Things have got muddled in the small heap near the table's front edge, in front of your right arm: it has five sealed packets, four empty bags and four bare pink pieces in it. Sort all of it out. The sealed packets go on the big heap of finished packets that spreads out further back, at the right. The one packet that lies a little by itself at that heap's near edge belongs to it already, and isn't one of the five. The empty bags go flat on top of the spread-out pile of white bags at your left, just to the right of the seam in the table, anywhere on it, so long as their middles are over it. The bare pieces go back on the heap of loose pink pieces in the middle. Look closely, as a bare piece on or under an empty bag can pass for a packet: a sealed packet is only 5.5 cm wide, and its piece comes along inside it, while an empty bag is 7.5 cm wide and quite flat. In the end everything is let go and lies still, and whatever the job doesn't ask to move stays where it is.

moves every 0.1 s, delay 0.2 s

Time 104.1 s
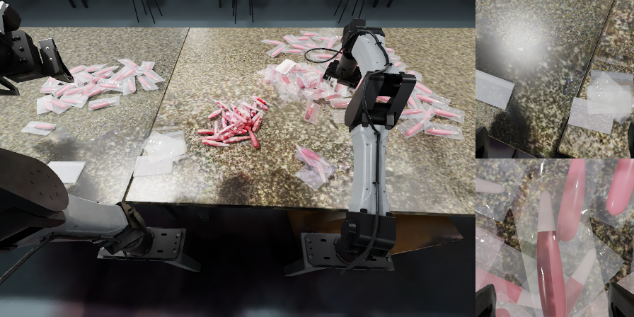C556 R600625415524592531583497445077 L402559336483587546594500535098

R478454435506484498500
R475454444514475497500
R473464446515466497500
R471474445512460496500
R471479447511455496500
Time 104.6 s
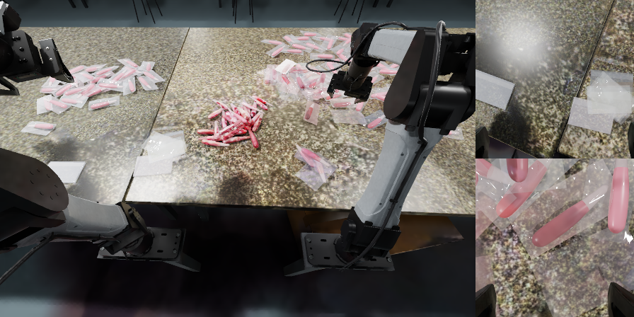C556 R594618390520592534591496458077 L402559336483587546594500535098

R472479449512452496500
R472478451514450496496
R469478452515449496500
R465479450515448497500
R463480448516447497500
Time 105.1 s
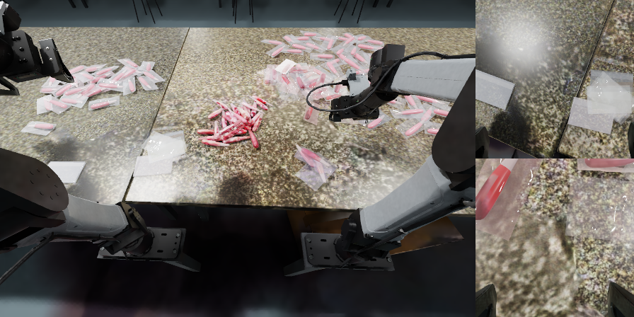C556 R583615364499588547599496510076 L402559336483587546594500535098

R460483446516448498500
R458485446516449499500
R462486453515457500500
R467487461515464501500
R476488475513474501500
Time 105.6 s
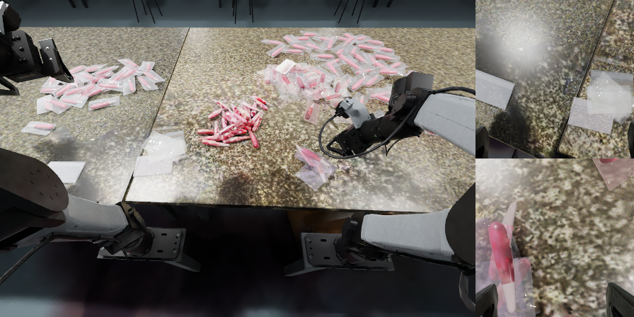C556 R568613336466584543574495568075 L402559336483587546594500535098

R483490484511481501500
R490491495509489500500
R494492499507493500500
R496492501506497500500
R497492502505498501500
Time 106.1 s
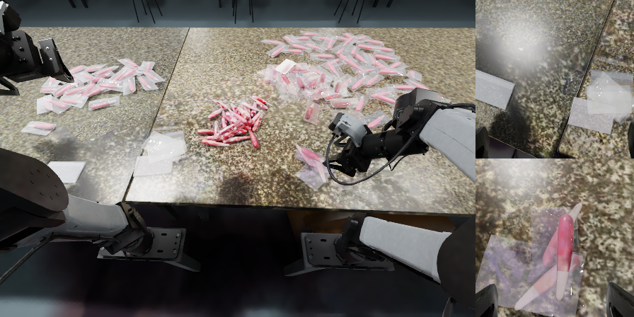C556 R563612328455580540556491582075 L402559336483587546594500535098

R497492502504499501500
R497492502504499501500
R498493502504499501500
R499495502
R499498501
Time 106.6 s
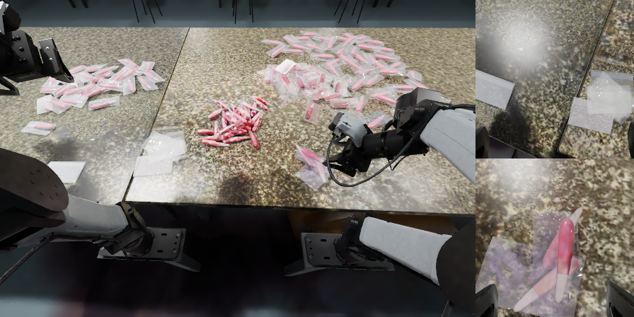C556 R562611328454579541555489583075 L402559336483587546594500535098

hold
hold
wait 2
R483518498496496500495
R465536496491492501495
R467543507492498500500
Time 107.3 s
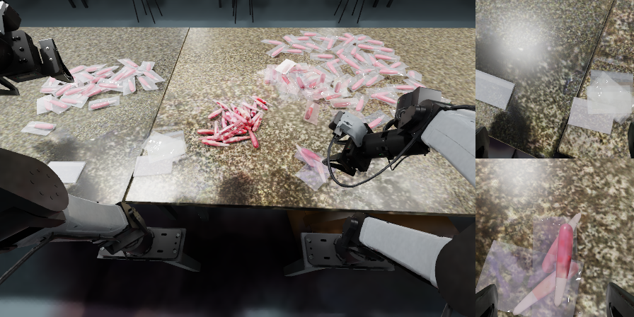C556 R561611329453578543553486584073 L402559336483587546594500535098

R481542521495508497500
R493532522497512497500
R498527513495511498500
R501522505495509499500
R501518503496506499500
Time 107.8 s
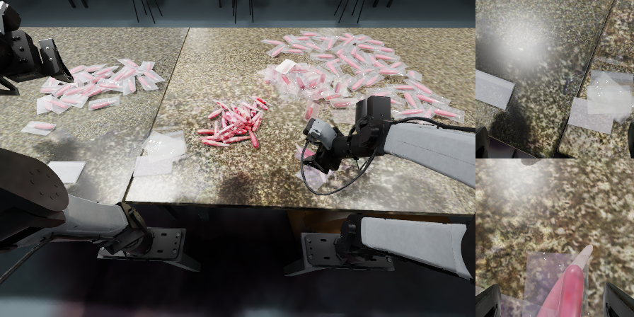C556 R551623336453577543550483585071 L402559336483587546594500535098

R500516500496504499500
R500514500496503499500
R500512500497502498500
R500510502498502498500
R500508501498502498500
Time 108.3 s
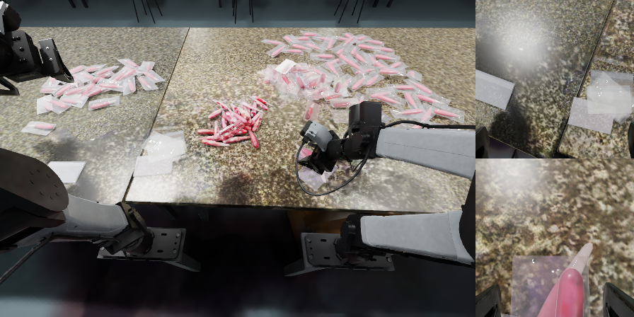C556 R551627339455577545554484582071 L402559336483587546594500535098

R500507499497502499500
R500507498497502499500
R500507498497502499500
R500507498497501499500
R501507498497501498495
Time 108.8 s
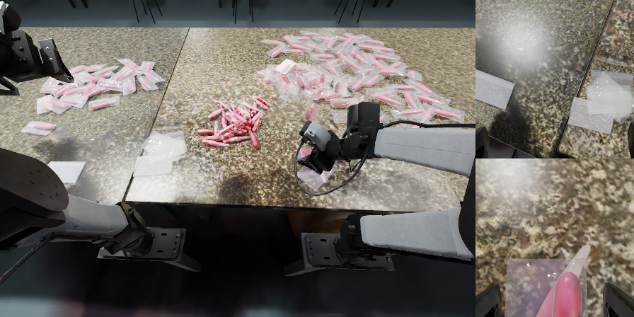C556 R551628339455577546555483582071 L402559336483587546594500535098

R501505499498501498495
R501503499499501499494
R501502499499501500494
R500501500499500500494
R500500500500500500494
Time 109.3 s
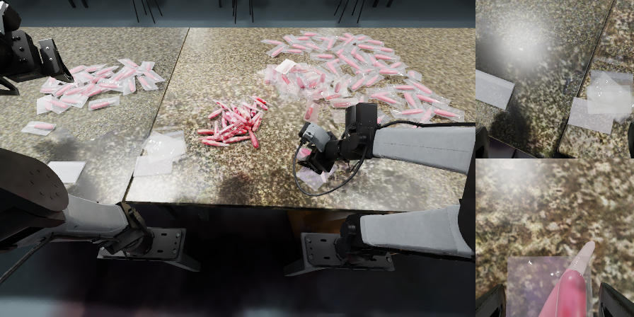C556 R551629339457579544555484582062 L402559336483587546594500535098

R500499501500500500494
R500498501500500500494
R500498501501500500494
R500498501501500500495
R500499501500500500495
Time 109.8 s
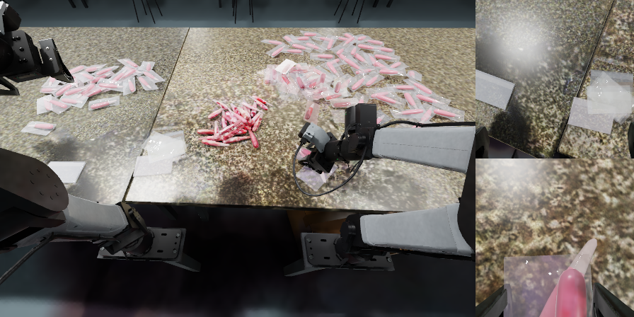C556 R551630339457579544555485582056 L402559336483587546594500535098

R500472511506500500507
R501445521511500499500
R501436518509500499500
R500442510505500500500
R499465499499500500500
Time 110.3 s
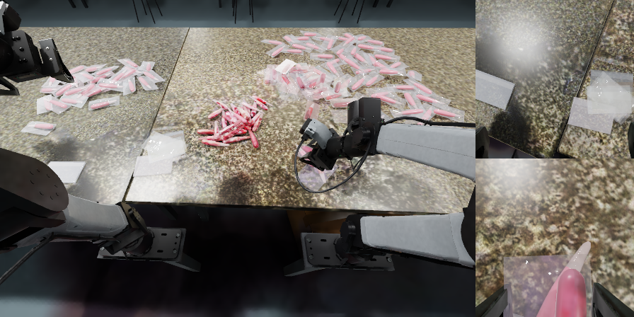C556 R551623339457579545556484582055 L402559336483587546594500535098

R499478499499500500500
R500484503
R501487505503500500500
R501488506504500500500
R500488506504500500500
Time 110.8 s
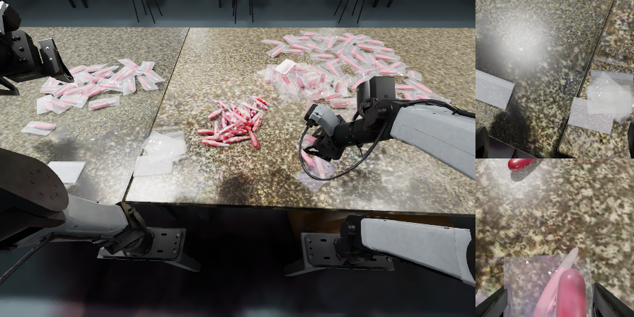C556 R551613338457580541556487582055 L402559336483587546594500535098

R501488506504500500500
R501488506504500500500
R500490505503500500500
R500494503
R500498501
hold
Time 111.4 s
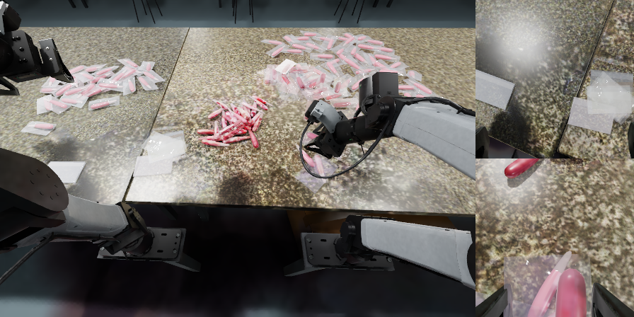C556 R551611339457579544556485582055 L402559336483587546594500535098

hold
R517499520499505501500
R534499541498510501500
R546501558498514503500
R547503562499516504500
R548502564500520505500
